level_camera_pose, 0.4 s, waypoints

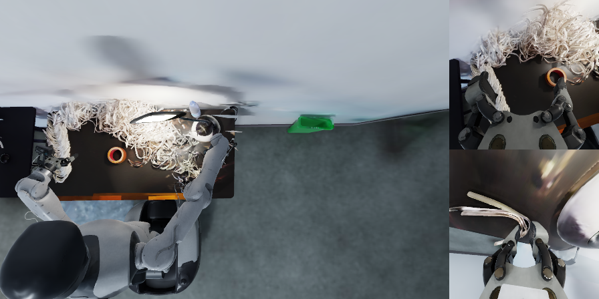R -11 1486 189, 5 99 11, -51 -7 86, 19. L -847 1250 128, 22 57 79, 96 3 -28, 121. Camera 1501, 0 99 10, 100 0 0
R497872297505599511449493586019 L288812282522557579596503472121

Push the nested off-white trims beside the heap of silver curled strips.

R497865297505599511449493585010
